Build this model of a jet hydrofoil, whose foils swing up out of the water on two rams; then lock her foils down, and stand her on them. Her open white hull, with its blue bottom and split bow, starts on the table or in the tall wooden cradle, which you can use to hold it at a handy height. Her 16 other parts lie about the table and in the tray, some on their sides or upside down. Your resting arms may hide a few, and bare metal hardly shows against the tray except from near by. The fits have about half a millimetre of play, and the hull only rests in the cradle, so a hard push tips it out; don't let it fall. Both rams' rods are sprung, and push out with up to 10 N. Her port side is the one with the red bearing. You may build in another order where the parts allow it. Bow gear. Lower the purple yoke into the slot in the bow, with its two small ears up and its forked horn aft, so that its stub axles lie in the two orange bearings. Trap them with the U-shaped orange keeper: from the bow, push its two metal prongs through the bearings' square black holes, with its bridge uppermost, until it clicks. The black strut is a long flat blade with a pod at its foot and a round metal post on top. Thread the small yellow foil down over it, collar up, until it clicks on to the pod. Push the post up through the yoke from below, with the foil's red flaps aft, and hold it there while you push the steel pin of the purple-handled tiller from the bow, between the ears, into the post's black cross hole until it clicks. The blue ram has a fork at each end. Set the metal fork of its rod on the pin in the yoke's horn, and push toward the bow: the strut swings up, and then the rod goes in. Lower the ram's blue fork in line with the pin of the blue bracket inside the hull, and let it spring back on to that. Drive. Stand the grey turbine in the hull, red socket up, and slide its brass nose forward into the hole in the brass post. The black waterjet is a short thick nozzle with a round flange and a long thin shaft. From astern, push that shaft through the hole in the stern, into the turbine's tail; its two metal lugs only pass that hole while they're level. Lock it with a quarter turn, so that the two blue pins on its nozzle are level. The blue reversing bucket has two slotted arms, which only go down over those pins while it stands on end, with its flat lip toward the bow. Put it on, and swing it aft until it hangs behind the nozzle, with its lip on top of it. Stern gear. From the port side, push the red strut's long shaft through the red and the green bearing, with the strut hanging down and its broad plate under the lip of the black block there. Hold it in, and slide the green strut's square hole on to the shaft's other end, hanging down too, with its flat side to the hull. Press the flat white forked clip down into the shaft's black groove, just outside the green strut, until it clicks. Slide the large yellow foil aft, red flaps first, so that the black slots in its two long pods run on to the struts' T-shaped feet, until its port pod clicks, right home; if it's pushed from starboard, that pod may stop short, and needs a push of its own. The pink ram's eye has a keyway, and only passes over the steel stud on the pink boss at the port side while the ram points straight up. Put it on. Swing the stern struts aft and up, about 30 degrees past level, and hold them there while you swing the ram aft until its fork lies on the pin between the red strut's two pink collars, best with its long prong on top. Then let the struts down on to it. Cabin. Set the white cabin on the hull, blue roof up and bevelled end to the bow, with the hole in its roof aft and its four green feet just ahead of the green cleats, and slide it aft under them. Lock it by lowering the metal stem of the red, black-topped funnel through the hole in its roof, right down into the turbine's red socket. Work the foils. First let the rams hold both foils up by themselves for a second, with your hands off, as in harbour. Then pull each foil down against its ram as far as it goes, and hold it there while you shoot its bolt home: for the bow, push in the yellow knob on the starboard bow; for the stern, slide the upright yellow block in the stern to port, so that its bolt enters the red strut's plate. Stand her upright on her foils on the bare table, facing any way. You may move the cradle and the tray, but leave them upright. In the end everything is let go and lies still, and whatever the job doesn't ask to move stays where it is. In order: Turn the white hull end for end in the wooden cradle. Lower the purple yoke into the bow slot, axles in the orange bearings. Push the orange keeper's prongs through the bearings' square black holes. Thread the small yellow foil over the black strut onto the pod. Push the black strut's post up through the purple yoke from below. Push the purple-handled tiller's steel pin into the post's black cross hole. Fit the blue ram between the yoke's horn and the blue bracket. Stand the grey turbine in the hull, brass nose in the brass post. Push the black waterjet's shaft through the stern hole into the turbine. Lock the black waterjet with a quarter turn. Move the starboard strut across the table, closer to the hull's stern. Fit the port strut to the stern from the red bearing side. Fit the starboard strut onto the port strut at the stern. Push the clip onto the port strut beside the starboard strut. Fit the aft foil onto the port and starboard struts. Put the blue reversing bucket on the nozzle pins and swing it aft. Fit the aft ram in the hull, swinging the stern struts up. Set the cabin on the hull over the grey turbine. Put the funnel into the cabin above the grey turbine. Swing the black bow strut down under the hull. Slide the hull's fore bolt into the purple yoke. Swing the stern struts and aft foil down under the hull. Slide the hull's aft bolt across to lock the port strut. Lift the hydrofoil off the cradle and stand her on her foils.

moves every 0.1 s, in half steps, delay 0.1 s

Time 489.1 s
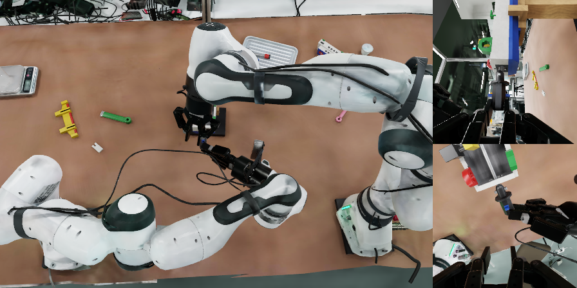C565 R482725359484590460593500463035e598641334 L488745365414499551500600502021e448711289

L499506498
L499506498
L500508500
L498508501
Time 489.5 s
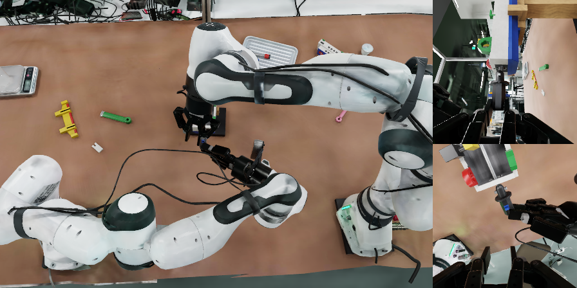C565 R482725359484590460593500463035e598641334 L488746364414500551501600501021e448711289

L499506503
L498506501
L500504500
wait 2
L501502502
L500502504
L500502506
L500502506
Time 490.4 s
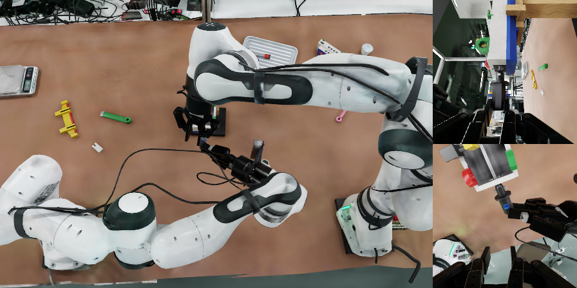C565 R482725359484590460593500463035e598641334 L488746365414500551501600501021e448711290

L501502508
L501502508
L501502508
L501502508
